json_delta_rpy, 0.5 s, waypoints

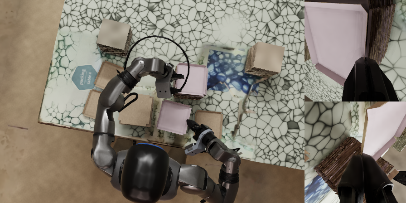R 176 -124 97, 47 61 -63, 5 70 71, 0. L 322 -46 141, 3 -48 -88, -8 87 -48, 0. Camera 122 10 1201, 9 1 -100, 17 -99 0

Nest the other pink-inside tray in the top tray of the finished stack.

{"right": {"position": {"x": -5.9, "y": -15.4, "z": 44.8}, "rotation": {"roll": 0.1, "pitch": -0.2, "yaw": 10.1}}, "left": {"position": {"x": -2.3, "y": 15.8, "z": 20.5}, "rotation": {"roll": -1.2, "pitch": 1.8, "yaw": 3.5}, "grip": 0.17}}
